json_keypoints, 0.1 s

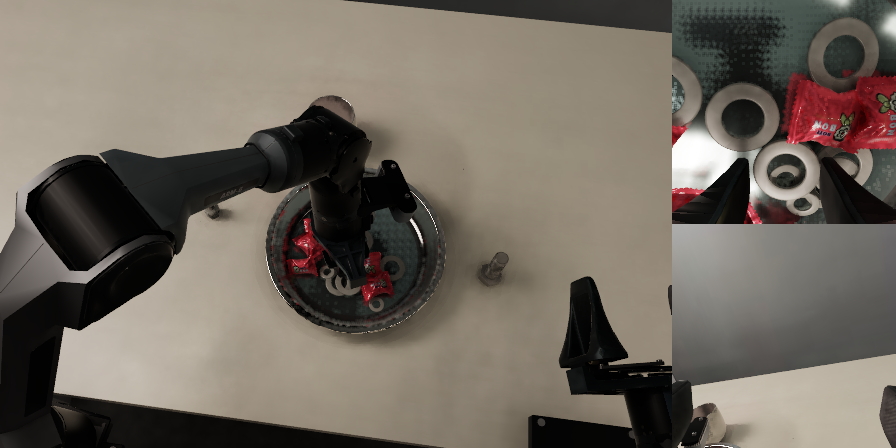R 180 -257 249, 98 20 4, 20 -93 -31, 100. L 277 12 18, -14 -7 -99, -90 -40 16, 38. Camera -13 -19 741, 42 6 -91, 13 -99 0
{"right": {"points": [62.9, -281.3, 243.5, 168.0, -201.4, 267.0, 192.6, -312.7, 230.1]}, "left": {"points": [293.7, 19.5, 136.2, 250.5, 0.0, 22.2, 302.6, 23.2, 13.1]}}

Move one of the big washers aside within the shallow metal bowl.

{"right": {"points": [62.9, -281.4, 243.7, 168.0, -201.5, 267.2, 192.6, -312.8, 230.2]}, "left": {"points": [291.0, 17.6, 134.1, 251.7, 1.1, 19.3, 295.6, 20.3, 11.8]}}
